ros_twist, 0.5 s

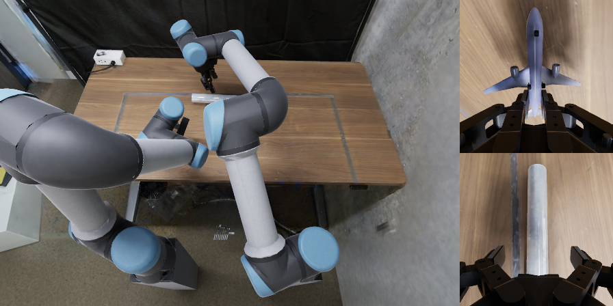R 721 56 119, -2 -41 -91, -100 6 0, 85. L 487 281 68, 28 37 -89, -94 28 -18, 16. Camera -117 12 941, 50 -2 -86, -1 -100 2

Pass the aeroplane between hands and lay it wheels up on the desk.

right_twist: {linear: {x: -0.001, y: 0.000, z: 0.001}, angular: {x: 0.01, y: 0.01, z: 0.00}}
right_gripper: {position: 0.085}
left_twist: {linear: {x: 0.000, y: 0.000, z: 0.000}, angular: {x: 0.00, y: 0.01, z: 0.00}}
left_gripper: {position: 0.000}
